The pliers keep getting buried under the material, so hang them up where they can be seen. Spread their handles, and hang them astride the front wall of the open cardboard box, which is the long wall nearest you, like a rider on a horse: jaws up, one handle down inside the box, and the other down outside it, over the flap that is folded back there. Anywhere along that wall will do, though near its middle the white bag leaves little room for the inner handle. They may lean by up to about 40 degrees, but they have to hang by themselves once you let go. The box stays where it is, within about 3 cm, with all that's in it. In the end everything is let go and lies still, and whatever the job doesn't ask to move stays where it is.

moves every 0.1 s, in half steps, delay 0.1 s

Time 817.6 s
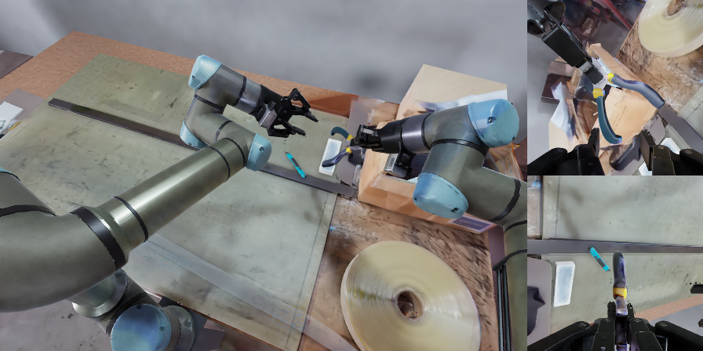C557 R562634362466580549412455512011 L530629373583555501448580470046

R667494499448506475490 L490492501
R667500497447506473490
R669506496445506471490
R645534492449506472490
R624554490453506473490
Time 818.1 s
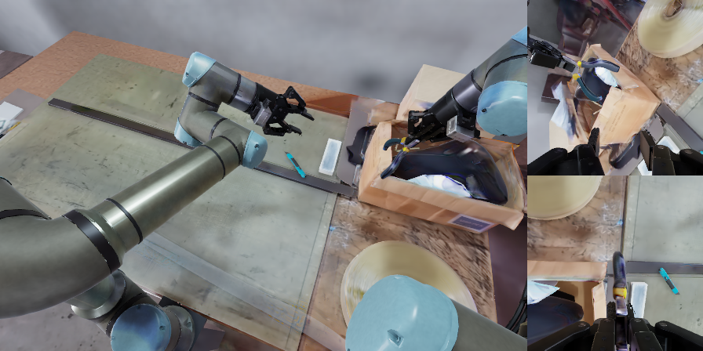C557 R600633362486598512406483529011 L528627373583555501448580470046

R573560487468506482490
R542546493478504487490
R509524495491502496490
R504512499
hold
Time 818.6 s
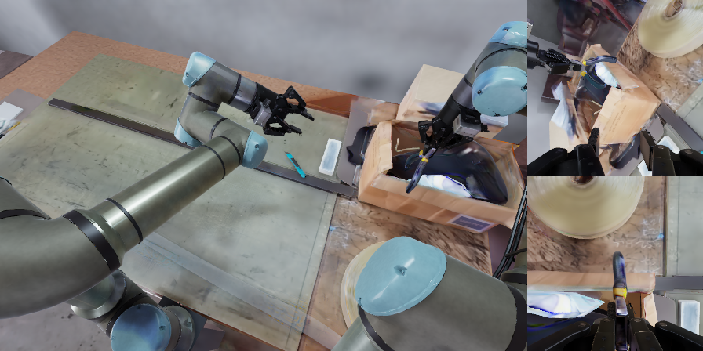C557 R613643360498600492406501534011 L528627373583555501448580470046

hold
hold
R500512500
R498522501
R495552503
R491570506
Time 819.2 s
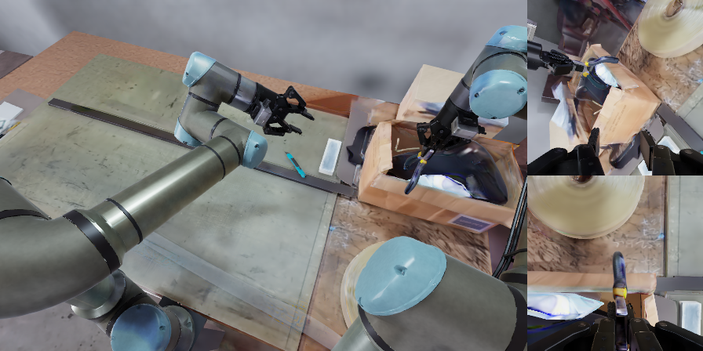C557 R613646360497600491406500534011 L528627373583555501448580470046

R491592506
R495598503
R498586501
R498570499
R500548500
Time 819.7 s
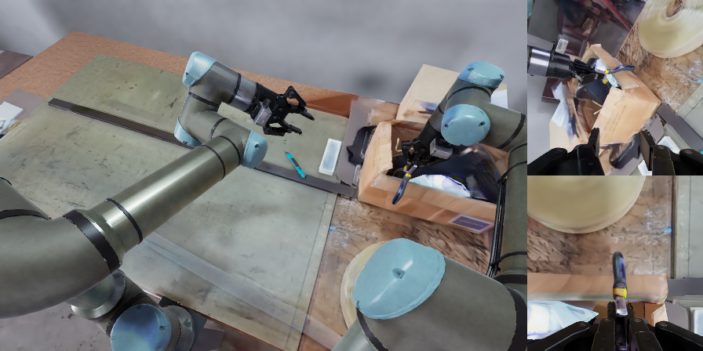C557 R612666361497600492406500534011 L528627373583555501448580470046

R499540498
R500528500
R499530498
R500518500
R500510500
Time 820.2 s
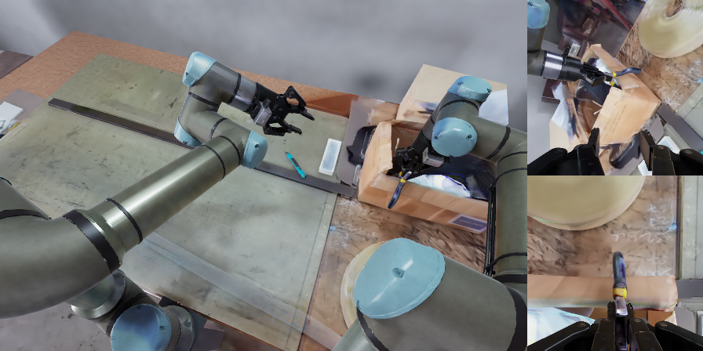C557 R612673361498600492406501534011 L528627373583555501448580470046

hold
hold
hold
R500500500500500500516
R500500500500500500516
R500500500500500500516
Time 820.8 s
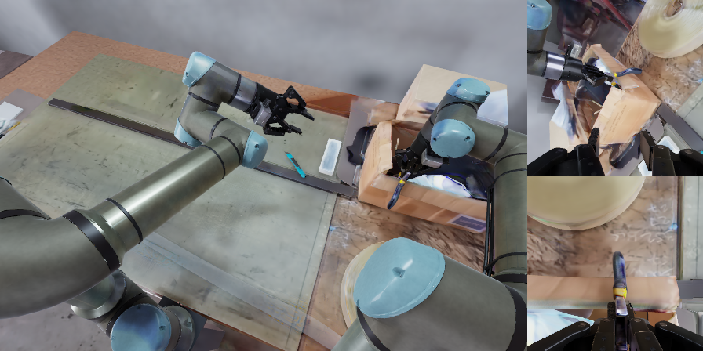C557 R612674361498600492406500534015 L528627373583555501448580470046

R500500500500500500507
R500486500
R500472500
R500434500
R500404500
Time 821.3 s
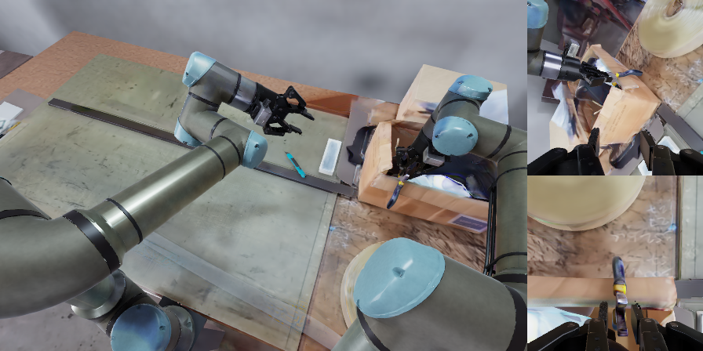C557 R612671361497600491406500534026 L528627373583555501448580470046

R500380500
R498380499
R498410499
R498440501
R500478500
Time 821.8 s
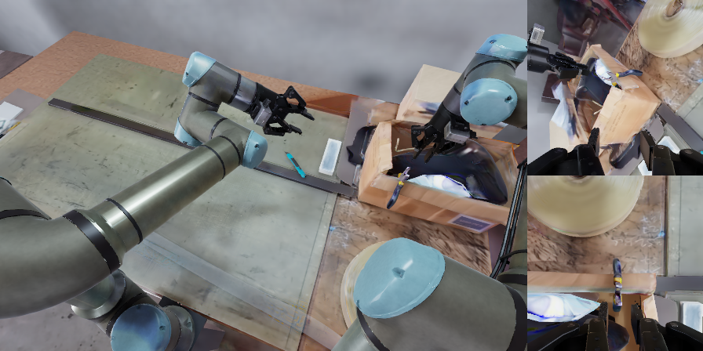C557 R612649361498600492406501534026 L528627373583555501448580470046

R500488500
hold
hold
hold
hold
